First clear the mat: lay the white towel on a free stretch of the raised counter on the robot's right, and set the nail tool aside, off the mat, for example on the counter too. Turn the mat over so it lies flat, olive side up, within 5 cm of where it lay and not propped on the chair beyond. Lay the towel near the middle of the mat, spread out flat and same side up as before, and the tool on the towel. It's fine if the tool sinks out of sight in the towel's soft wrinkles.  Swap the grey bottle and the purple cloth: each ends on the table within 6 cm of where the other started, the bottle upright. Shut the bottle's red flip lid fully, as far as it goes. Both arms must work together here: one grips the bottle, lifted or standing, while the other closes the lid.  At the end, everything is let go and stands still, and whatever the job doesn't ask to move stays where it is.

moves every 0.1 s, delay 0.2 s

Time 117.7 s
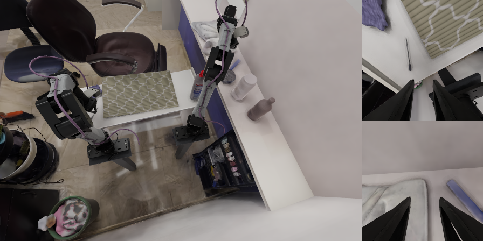C565 R604662449563571532526519405047 L409699343509599493596490472030

L470498498504507515500
L473499502503509516500
L474500503502509517500
L474500503501509517500
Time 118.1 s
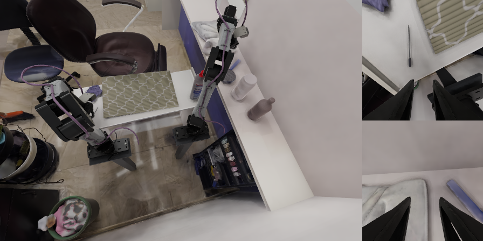C565 R604662449563571532526519405047 L406702338514599496597486480030

L473500503501509517500
L472500503501508517500
L473501502500508517500
L473499502500508516500
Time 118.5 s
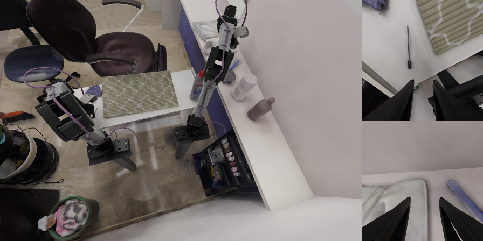C565 R604662449563571532526519405047 L406705338514599498597486479030

L473497503499508516500
L473494503499508516500
L474493503499508517500
L474492502500508517500
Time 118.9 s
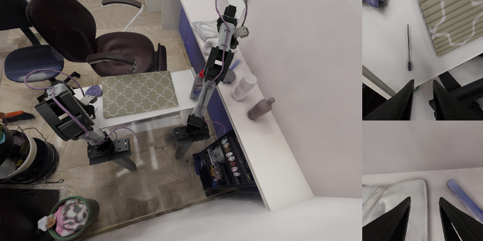C565 R604662449563571532526519405047 L406707338514599499597486479030

L474492502500508517500
L475492501499508516500
L478493499498506514500
L482495497496504511500
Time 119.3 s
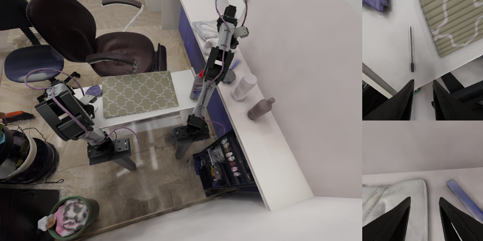C565 R604662449563571532526519405047 L404707339511599501597490476030

L485496497496502509500
L489496497497500507500
L493498497498499505500
L496499497498499502500
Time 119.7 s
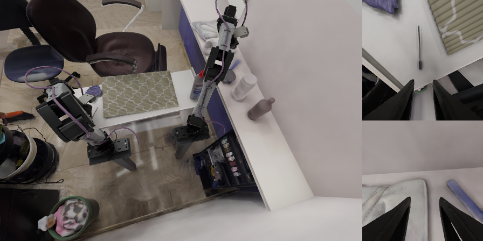C565 R604662449563571532526519405047 L401706339504600500596497472030

L499500498
hold
L502501499
L502501499
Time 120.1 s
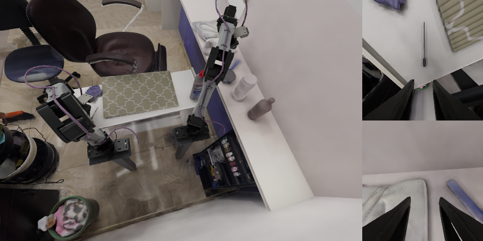C565 R604662449563571532526519405047 L399705339499600498596501472030

L502501499
L502501499
L502501499
L502501499
L502501499
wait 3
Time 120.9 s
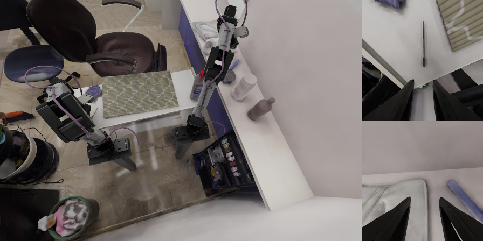C565 R604662449563571532526519405047 L399705338499600497596500472030

R505508503500499500500 L501511502
R510516506 L502522503501499500500
R515525509499497500500 L501527503
R517530510499497500500 L502527502
R518531510498497500500 L500522504
R514526509498497500500 L499515505
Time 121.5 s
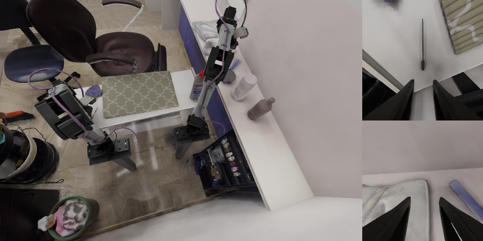C565 R605664451563570533527521406047 L399710338500600496596499473030

R509523508499497500500 L500515503
R507520506 L501516501
R506520505 L502517500
R505516504 L502514499
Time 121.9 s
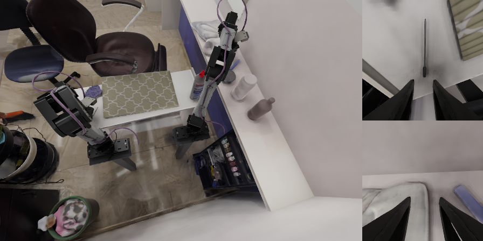C565 R609671452563570534528520406047 L399714339499600497596500474030

R506517503 L502510500
R505519501 L502507500
R505521500497499501500 L503506499
R504521500497499501500 L503505498
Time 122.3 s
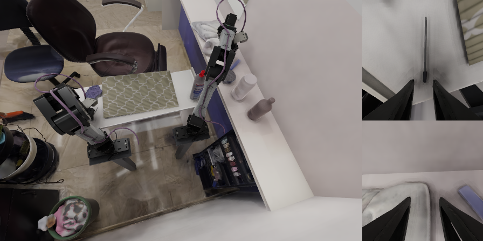C565 R609672454563569535529521407047 L399717339499600498596500474030

R504518500 L504505498
R504516500 L503504498
R504513500 L502503499
R504512500
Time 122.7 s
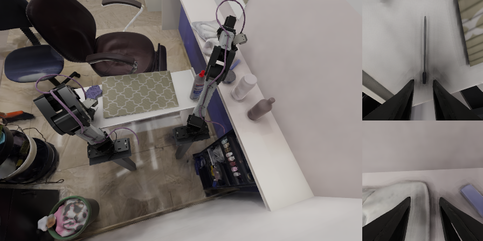C565 R609675454563570535529521407047 L399718339499600498596501474030

R504512499
R504512499
R503511499
R502508499
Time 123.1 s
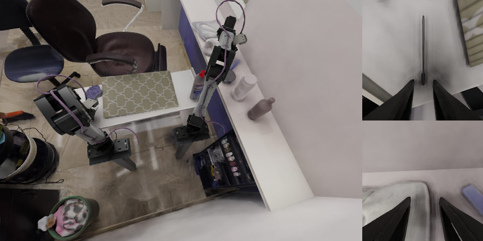C565 R610676454562570535529521407047 L399718339499600498596501473030

R500504500
hold
hold
hold
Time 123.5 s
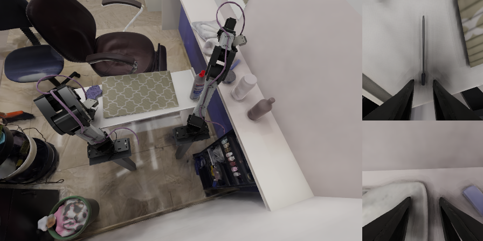C565 R611679454562571534529519406047 L399718339499600498596501473030

R500505499 L500504500
R500510499 L500509500
R500509499 L500508500
R499507497 L499504501
R500500500500500500500 L500500500
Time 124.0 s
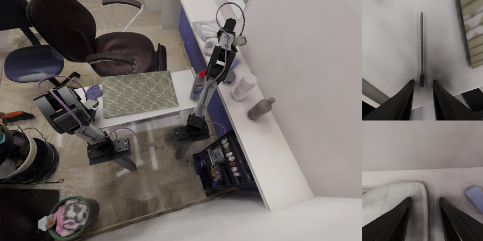C565 R611679454562570535530521407047 L400719339500600498596500473030

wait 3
R499504497498500501500 L499502500
R498507495497500501500 L499503501
R498507495497500501500 L499503501
R498506495497500501500 L499503500
R498507495497500501460 L499503500500500500470
R498507495497500502460 L499503500500500500470
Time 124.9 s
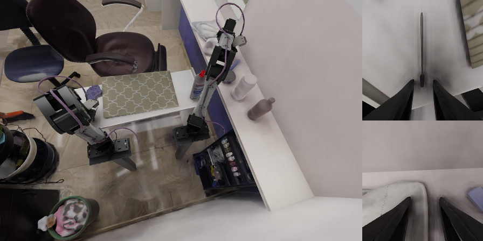C565 R611679455563569536530521407047 L400719339499600498596500473030

R497507493496500502470 L500503499499500500488
R496508493496500502491 L500503498499500499495
R496508493496500502492 L501503498499500499495
R497507494496500502492 L501503498499500499495
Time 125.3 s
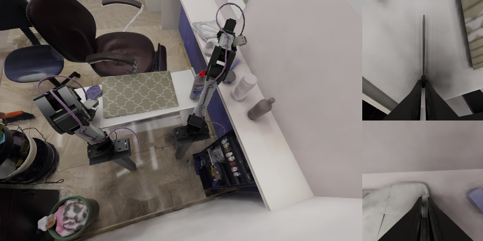C565 R612679455563569536530522407008 L399719339499600499596501473006

R497506494496500502492 L501503498
R497499497500499498492 L501492498
R496493500503498494492 L501481498
R496483504506497489492 L501472499
R495474509509496485492 L500464500
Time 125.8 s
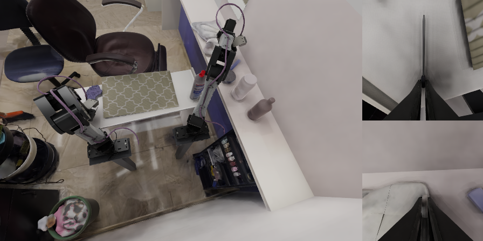C565 R611679455563568537530522407008 L399719339499600499596500473006

R492460515512494484492 L497469503
R489447519515492483492 L498479502
R489441521516491485492 L500488500
R489430523519491485492 L499490501
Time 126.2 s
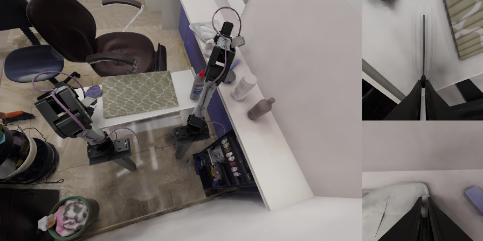C565 R610679454568562540535521409008 L400713339499600498596500473006

R492421523521492486492 L497490503
R496424520521495488492 L497490504
R495424519522495489492 L497491504
R495426518522495490492 L497493503
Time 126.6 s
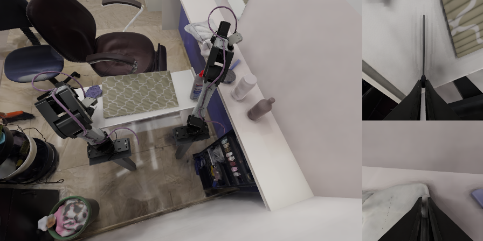C565 R606674457568556548545520413008 L400712338501600497596498473006

R494428517521495490492 L498496501
R494429516521495491492
R494431515520496491492
R495433514520497492492
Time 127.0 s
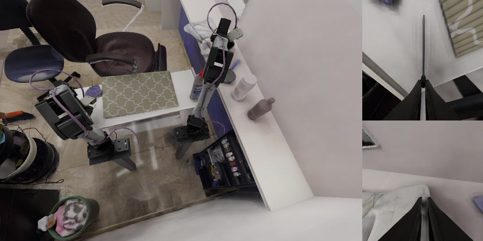C565 R605668459568551553550522416008 L400710339500600498596500473006

R496435513520497492492
R496433512520497492492
R496432512521497492492
R495431511521497493492
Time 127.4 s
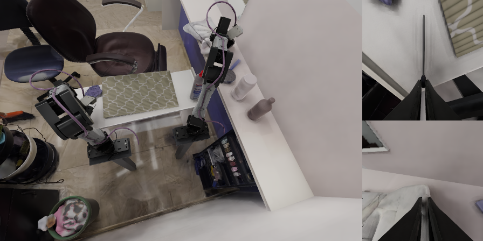C565 R604665461567548556553522418008 L400710339500600498596500473006

R496434510520498493492
R497438509519498494492
R498440509518499494492
R498441508518499494492
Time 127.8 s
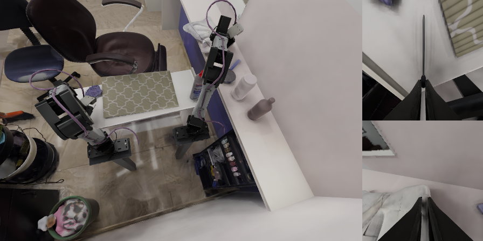C565 R603662462567546559555523420008 L400710339500600498596500473006

R498441508518499494492
R498441508518500494492
R499444508518500495492
R501454507515500496492
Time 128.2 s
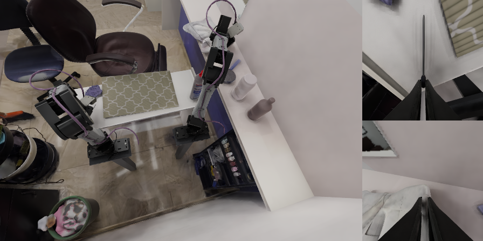C565 R602660462566544560556524421008 L400710339500600498596500473006

R503469505511501497492
R503486503506501498492
R503499502
R502504501
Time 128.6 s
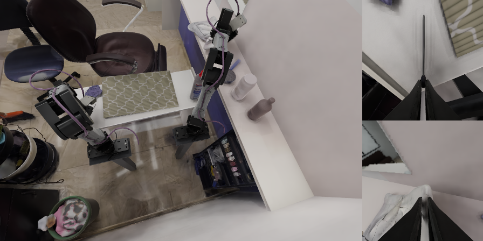C565 R602647464567533566558532425008 L400710339500600498596500473006

R502505500
R502506500
R502507500
R502507500
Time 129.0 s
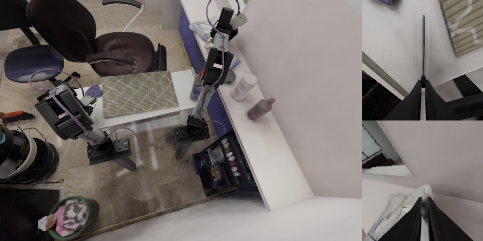C565 R602646465568531567558534426008 L399710339500600498596500473006

R502507500
R501507500
R501506500
R500506500
R492499498500495500492 L496498498499495500495
R484491496501490500492 L491497496499491500495
R474480493502484500492 L486495492499485500495
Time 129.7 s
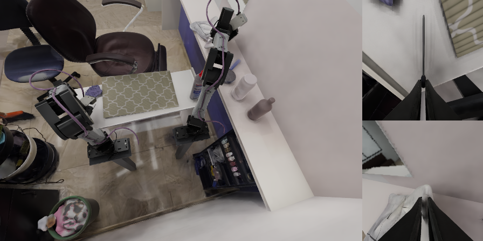C565 R602646464568531566558533425008 L399710339499600498596500473006

R466463490505478501492 L485495488498481499495
R467456490507479500492 L490497488498483498495
R464454490507477500492 L490497487497482498495
R462461490506476500492 L490497487497481497495
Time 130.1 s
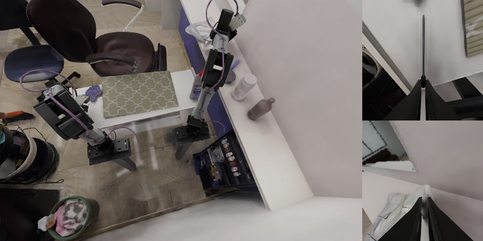C565 R597644463560532573565533432008 L394708338497600500599503487006

R466473492503478501492 L491498488497483497495
R463473491503477501492 L491498488497482497495
R461470490503475501492 L491498487497481497495
R464473489503478501492 L492498488497483497495
